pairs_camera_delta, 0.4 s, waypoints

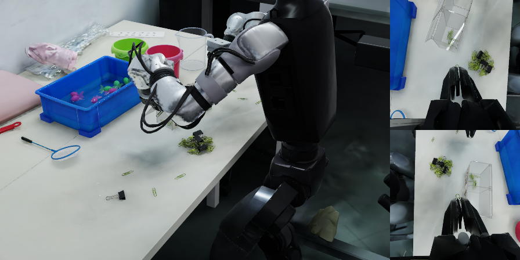R 51 -128 1466, -40 91 -5, -83 -34 45, 7. L -84 -54 1361, 22 47 85, 91 23 -36, 6. Camera 759, 0 -85 -52

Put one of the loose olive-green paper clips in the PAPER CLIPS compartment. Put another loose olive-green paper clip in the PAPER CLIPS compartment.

R: position x=-90 y=+18 z=+0 rotation rx=-10.0 ry=+10.0 rz=+9.1 grip=-7 | L: position x=+22 y=-40 z=+73 rotation rx=+4.9 ry=-1.6 rz=-4.0 grip=-6
